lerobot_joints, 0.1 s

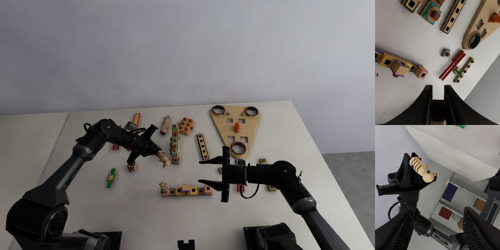R joints 9 55 -36 77 63 54, 167 -80 305, 26 92 -30, -88 10 -46, 50. L joints -17 87 -71 -39 65 -42, 284 86 257, 14 -61 -78, 55 -61 58, 12. Camera -96 -35 887, 62 0 -79, -3 -100 -3
{"right_j1.pos": 8.8, "right_j2.pos": 55.0, "right_j3.pos": -35.7, "right_j4.pos": 76.7, "right_j5.pos": 63.0, "right_j6.pos": 54.1, "right_grip.pos": 50, "left_j1.pos": -17.3, "left_j2.pos": 87.1, "left_j3.pos": -71.3, "left_j4.pos": -38.5, "left_j5.pos": 64.8, "left_j6.pos": -41.7, "left_grip.pos": 12}

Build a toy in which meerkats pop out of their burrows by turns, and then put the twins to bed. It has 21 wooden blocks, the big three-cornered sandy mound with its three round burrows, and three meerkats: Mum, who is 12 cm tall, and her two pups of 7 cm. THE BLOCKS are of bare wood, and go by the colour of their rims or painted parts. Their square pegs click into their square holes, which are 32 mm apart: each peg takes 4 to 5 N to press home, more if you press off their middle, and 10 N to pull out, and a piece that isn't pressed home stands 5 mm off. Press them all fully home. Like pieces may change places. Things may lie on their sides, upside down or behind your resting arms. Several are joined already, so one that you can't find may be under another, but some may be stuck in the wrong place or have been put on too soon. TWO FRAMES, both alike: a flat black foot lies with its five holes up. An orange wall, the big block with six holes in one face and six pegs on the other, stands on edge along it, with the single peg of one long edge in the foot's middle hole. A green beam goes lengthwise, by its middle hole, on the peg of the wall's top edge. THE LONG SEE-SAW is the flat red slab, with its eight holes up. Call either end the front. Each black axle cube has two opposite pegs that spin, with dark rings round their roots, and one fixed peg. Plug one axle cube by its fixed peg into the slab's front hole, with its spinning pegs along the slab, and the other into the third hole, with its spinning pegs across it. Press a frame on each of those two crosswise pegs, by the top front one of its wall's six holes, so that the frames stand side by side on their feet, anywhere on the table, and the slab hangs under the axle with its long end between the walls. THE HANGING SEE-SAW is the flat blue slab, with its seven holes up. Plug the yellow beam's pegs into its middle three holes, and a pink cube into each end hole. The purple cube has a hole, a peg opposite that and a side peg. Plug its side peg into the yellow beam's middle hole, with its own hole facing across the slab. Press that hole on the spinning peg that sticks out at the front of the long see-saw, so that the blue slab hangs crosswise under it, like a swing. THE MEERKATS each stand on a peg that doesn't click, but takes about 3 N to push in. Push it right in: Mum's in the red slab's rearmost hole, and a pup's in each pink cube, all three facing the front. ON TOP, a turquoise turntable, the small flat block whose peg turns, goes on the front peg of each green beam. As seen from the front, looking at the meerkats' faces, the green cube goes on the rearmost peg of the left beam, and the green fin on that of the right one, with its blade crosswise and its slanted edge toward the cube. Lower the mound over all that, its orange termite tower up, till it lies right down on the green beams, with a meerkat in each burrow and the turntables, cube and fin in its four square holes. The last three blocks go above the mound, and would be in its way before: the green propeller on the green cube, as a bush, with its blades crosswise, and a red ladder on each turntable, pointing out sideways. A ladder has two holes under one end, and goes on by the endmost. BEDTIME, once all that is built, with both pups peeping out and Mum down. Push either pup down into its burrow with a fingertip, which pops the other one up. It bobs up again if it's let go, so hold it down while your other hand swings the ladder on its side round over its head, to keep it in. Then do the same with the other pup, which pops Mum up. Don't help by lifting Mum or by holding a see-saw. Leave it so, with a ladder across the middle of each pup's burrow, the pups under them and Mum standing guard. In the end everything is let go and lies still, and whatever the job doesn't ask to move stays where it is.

{"right_j1.pos": 8.8, "right_j2.pos": 55.0, "right_j3.pos": -35.7, "right_j4.pos": 76.7, "right_j5.pos": 63.0, "right_j6.pos": 54.1, "right_grip.pos": 50, "left_j1.pos": -19.1, "left_j2.pos": 83.8, "left_j3.pos": -65.0, "left_j4.pos": -47.6, "left_j5.pos": 65.6, "left_j6.pos": -45.7, "left_grip.pos": 0}
